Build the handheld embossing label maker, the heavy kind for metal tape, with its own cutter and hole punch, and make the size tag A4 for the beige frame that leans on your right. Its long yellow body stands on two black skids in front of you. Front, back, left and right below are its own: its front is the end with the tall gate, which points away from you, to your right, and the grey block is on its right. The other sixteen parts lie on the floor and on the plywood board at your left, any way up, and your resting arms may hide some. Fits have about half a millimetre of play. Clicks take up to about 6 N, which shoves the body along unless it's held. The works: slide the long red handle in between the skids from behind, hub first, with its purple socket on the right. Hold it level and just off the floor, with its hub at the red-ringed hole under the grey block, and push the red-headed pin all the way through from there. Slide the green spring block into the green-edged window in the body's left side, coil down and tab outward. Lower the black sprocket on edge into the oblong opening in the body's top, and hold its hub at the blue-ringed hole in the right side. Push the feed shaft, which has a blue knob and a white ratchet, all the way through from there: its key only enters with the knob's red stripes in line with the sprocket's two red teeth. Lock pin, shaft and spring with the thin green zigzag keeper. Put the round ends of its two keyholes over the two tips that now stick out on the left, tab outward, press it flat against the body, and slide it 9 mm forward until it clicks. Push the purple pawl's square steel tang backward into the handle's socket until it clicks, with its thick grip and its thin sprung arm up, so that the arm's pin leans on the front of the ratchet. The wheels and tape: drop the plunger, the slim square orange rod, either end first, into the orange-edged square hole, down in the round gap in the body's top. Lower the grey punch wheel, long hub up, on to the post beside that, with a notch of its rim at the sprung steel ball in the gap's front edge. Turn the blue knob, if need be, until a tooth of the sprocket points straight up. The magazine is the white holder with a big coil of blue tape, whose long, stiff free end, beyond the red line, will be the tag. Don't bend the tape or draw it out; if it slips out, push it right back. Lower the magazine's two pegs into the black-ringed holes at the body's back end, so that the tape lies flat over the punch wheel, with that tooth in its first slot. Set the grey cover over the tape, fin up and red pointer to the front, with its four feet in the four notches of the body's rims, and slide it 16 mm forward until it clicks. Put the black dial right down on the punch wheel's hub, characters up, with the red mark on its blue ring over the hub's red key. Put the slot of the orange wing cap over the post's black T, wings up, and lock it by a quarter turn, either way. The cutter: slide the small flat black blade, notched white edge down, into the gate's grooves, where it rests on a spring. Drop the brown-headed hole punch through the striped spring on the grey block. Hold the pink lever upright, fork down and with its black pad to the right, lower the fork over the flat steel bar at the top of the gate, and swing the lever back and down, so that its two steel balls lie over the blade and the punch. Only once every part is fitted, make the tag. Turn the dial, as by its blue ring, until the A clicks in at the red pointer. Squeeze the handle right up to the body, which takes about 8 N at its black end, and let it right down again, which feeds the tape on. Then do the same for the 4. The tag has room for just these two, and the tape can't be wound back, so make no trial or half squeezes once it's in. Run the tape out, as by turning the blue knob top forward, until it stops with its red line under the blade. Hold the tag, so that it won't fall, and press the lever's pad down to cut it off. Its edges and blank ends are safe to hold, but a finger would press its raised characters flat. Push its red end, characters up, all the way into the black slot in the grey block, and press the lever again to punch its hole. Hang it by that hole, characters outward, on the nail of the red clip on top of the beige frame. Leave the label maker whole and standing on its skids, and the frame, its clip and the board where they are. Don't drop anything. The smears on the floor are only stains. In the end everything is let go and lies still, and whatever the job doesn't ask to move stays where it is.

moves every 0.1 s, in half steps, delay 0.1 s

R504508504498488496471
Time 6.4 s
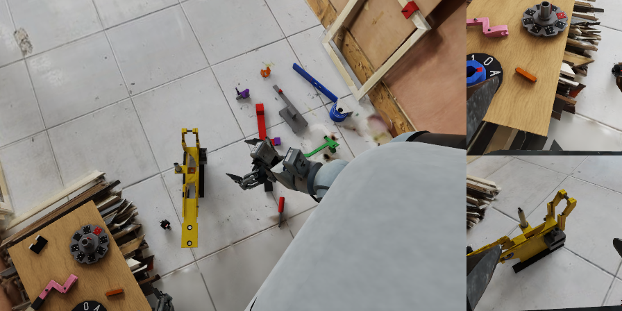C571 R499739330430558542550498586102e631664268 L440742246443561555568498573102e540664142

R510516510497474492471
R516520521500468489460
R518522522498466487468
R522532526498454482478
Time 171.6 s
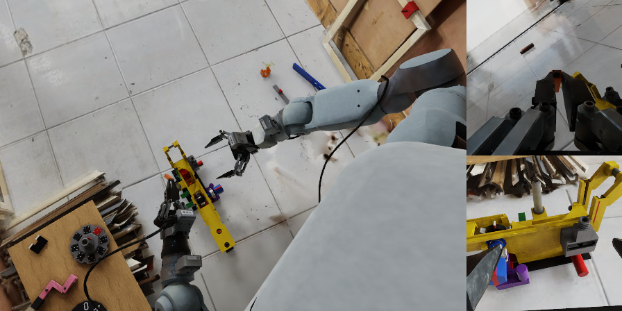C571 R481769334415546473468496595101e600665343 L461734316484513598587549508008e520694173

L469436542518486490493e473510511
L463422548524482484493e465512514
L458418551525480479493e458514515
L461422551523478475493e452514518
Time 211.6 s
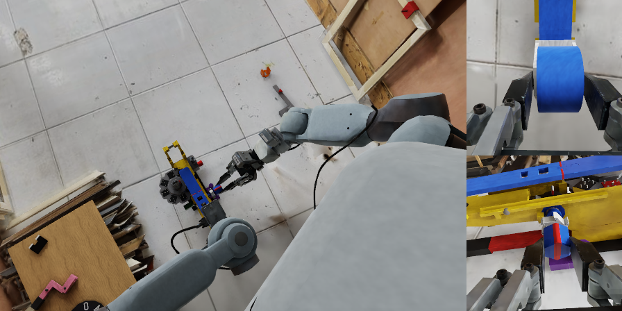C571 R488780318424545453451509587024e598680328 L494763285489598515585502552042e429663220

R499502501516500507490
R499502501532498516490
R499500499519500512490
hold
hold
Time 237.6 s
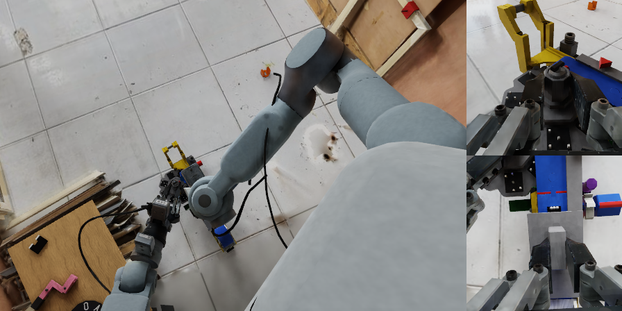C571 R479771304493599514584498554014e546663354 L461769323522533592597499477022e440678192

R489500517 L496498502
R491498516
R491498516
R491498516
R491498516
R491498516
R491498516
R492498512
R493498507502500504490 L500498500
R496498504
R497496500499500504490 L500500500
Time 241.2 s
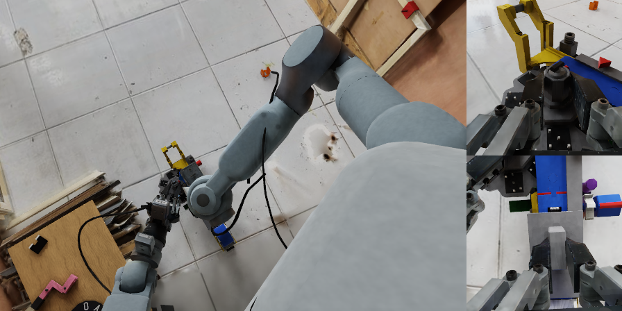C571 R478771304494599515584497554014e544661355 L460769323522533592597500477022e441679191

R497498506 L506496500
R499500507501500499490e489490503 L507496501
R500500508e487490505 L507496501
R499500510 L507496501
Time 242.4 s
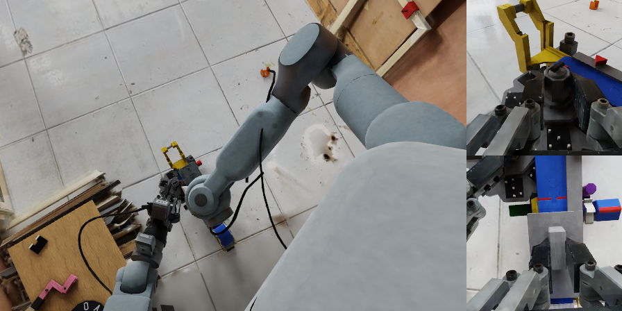C571 R478771305494599516584497554014e542660355 L461769323521534592598500478022e442680190

R493498507e492492503 L504498501
R493498507 L504498501
R496498504 L504498501
R496498504 L504498501
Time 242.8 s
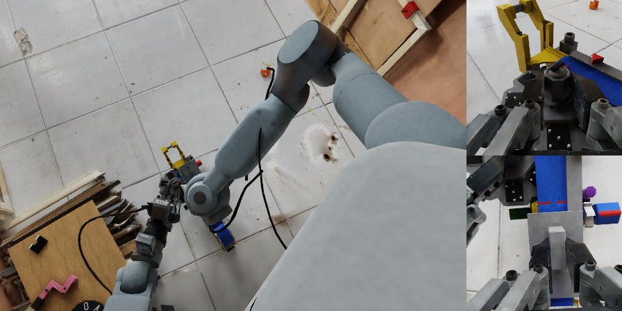C571 R477771306494599516584497554014e542659356 L461768323521533592597500477022e442680190

R494498503 L504498501
R494498503
R496498504
R496498504
R494498503
R494498503
R496498504
R496498504
R494498503
R494498503
R496498504
R496498504
R494498503
R494498503
R494498503
R494498503
R494498503
R496498502
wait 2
R495498506 L499500499
R493498510503500503490 L497502497
R491498513502502504490 L497504497
R491496513502502504490 L496504496
R491496516502502504490 L496504496
R489496517503504506490 L496506496
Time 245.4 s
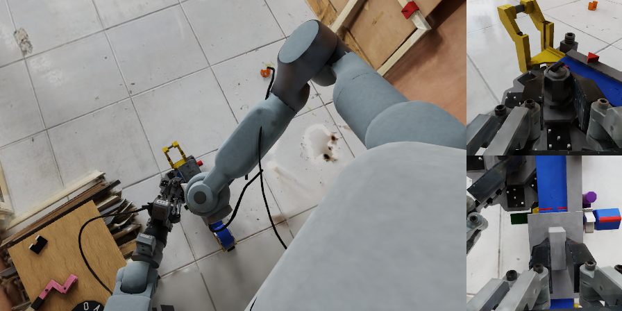C571 R477771307493598516585497553014e542659356 L461768323522533592597500477022e442680190

R489496517503504506490 L494508495497498500490
R491496516 L494508492
R492496514 L495510490
R492496514 L495510490
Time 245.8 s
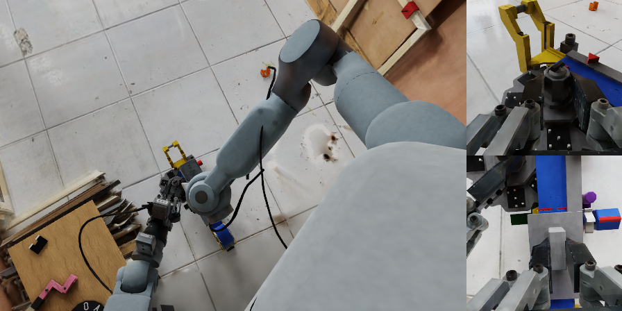C571 R477771307492598516585498553014e542659356 L461768323521533592597500478022e442680190

R492498514 L495510490
R492498514 L495510490
R492496514 L495510490
R492496514 L495510490
R492498514 L495510490
R492498514 L495510490
R492496514 L495510490
R492496514 L495510490
R500502506500500500490 L486506495
R511506497500500497490 L477502498499496501490
R510504498 L477502498
R507504501 L480502498
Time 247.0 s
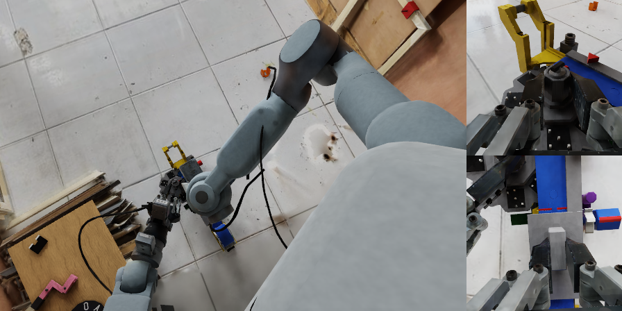C571 R477771307492598516585498553014e542659356 L461768323521533592597499477022e442680190

R507504501499500499514 L480502498500496503514
R507504501499500499514 L480502498500496503514
R507502501500500497512 L480502498499496501512
R508504500 L480502498
R510482495 L475494480
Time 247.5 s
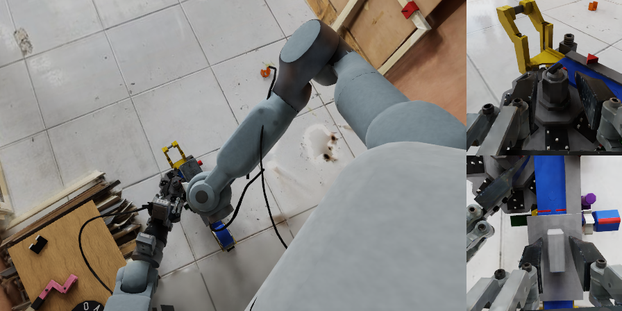C571 R476771308492598517585498553026e543658357 L461768323522533592597500477035e442679189

R514462491 L469486463
R523452516500500500510 L459478442494494503510
R535454547500500500510 L455472433492492503510
R552474587503502500523 L448474427487488505531
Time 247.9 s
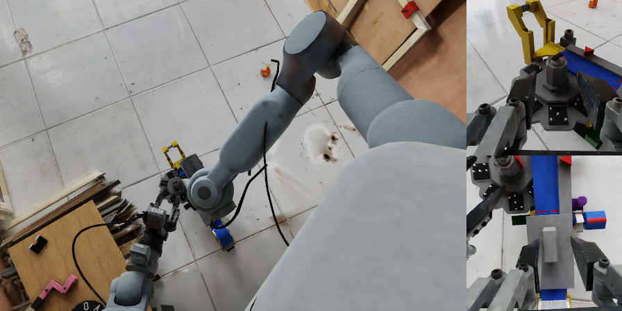C571 R480763313492598518585498552034e548653360 L457765312519537591598500479043e439674180

R557492606501502501518 L444480423485486505526
R566504620503502500512 L436482410480484503517
R567506621504502498500 L427482399477482504505
R566510617503502500500e599468505 L424480393477482504500
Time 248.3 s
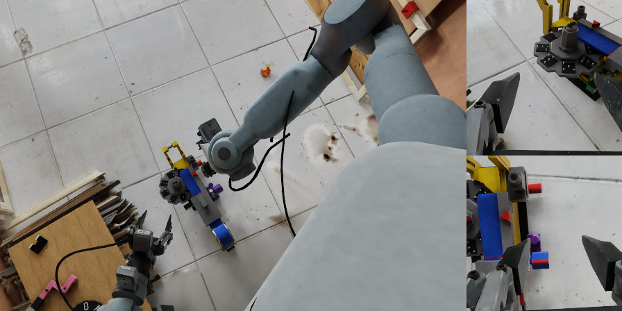C571 R489761336489597520586499552052e566643365 L447762294510550586599499489068e436662165

R566514620503502500500e595472498 L426482395477482504500
R569520622504504498500 L425484396477482504500
R563520623506504500500 L423484395477482504500
R566524622503504500500 L420486395477482504500
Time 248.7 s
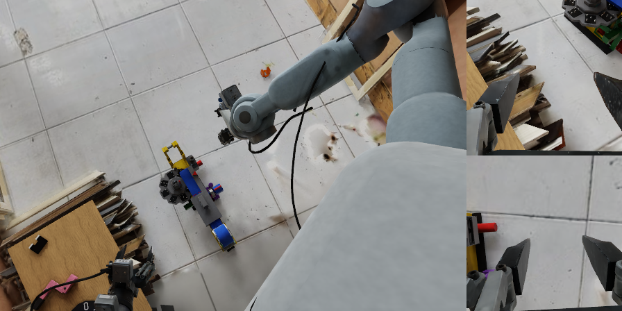C571 R499764360487596523586499551052e581637366 L436760272501564577600498499068e435648151

R570528624503504500500 L420488392477482504500
R572532625504506498500e541494489 L420490392476482502500
R572536622504506498500e532502489 L420494389476480502500
R567540621504504498500 L420494392476480502500
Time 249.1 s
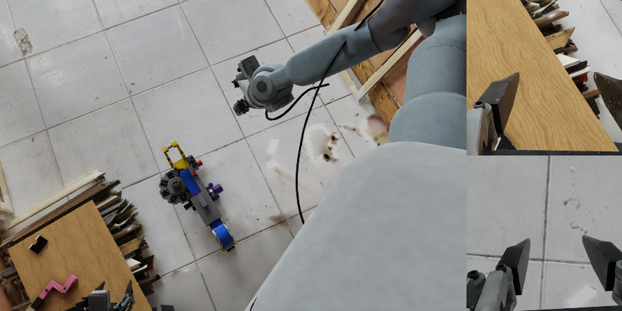C571 R510769384486596526587499550052e588634365 L423760250494576564599499511068e437636142

R569540625504504498500 L420496389476482499500
R570544624504506498500 L417494389476482499500
R573546621504506498500 L413496385475482501500
R573548618 L438494431486488503500
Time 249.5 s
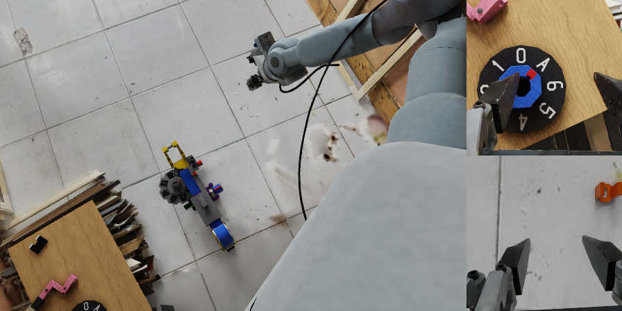C571 R520776408484595529587500549052e588636364 L412760228490587549598499522068e439628137

R575548622504504498500e480546492 L461492477496494504500
R553530578506504497500e490534493 L480494498
R535514527501506496500 L480494498
R507506498 L480496498
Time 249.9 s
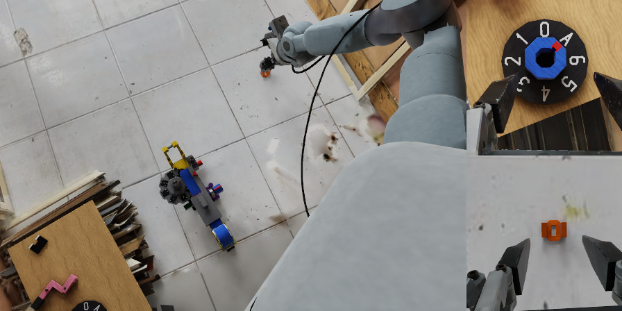C571 R529782424486594531588498548052e586641363 L409760225489588547597500523068e440625136

R504504496 L480496498
R507502498 L484496496
R508502497 L486496498
R507502496 L486496498
R507502496 L486496498
R507502496 L486496498
R507502496 L486496498
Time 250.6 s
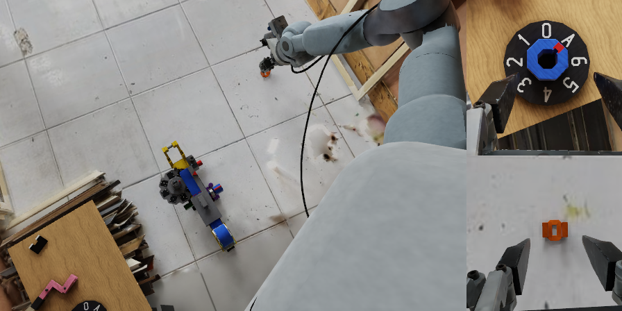C571 R528782424486594531588498548052e585642363 L409760225489588547597500523068e440625136

R507502498 L490498496
R507502498 L493500496
R504502498 L494500497
R504502498 L497500497
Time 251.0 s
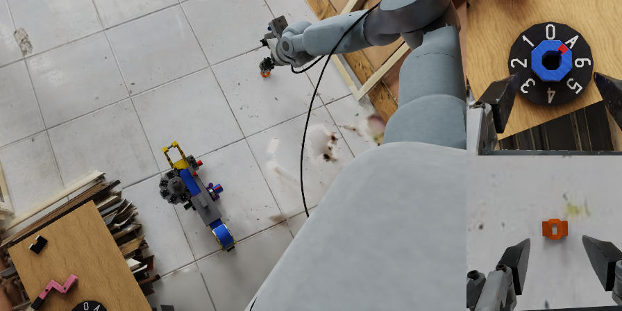C571 R529782424486594531588498547052e585642363 L408760225488588547597501524068e440626136

R504502498
R504502498
R506502500
R506502500
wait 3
R499518504 L497516509
R495530509501504499500 L496528516500500503500
R492534509 L498532517
R495528509 L502528510499502501500
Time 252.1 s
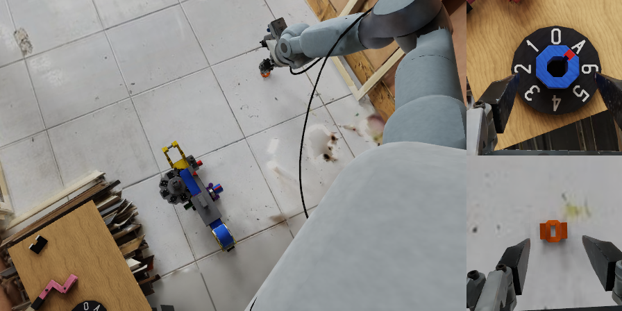C571 R528787424487594531589497546052e582645363 L406763228486587547597502524068e439629138

R498522511501504499500 L499524507
R499518507501502499490 L502520507499500501490
R496516504500500500490 L502518504499500501490
R497514506500500500493 L504518504499502499493
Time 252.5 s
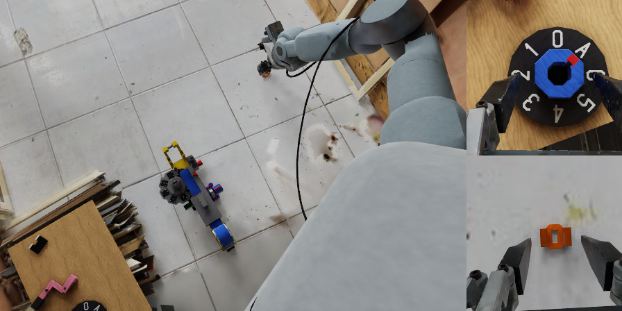C571 R527791426488594532589497545044e578649362 L406767230485587547597504524061e438632140

R499514504 L502516504
R496516502 L502516504
R499510501500500500460 L503510503499500501460
R500504500500500500460 L504506501500500500460
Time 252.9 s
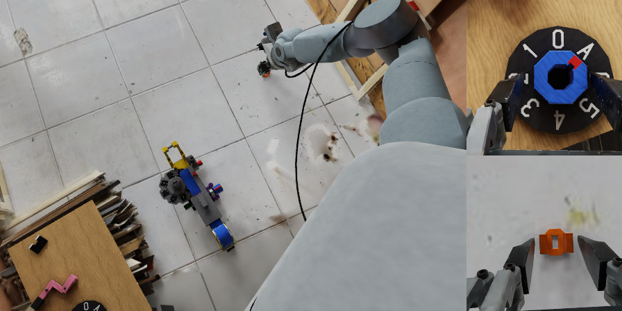C571 R527793427488594532590497544031e576651361 L405769231485587546597504524049e437634141

R499502499500500500469 L507504498499502499460
R499502499500500500472 L507504498499502499460
R499502499500500500472 L506504500499500499460
R499502499500500500472 L506504500499500499460
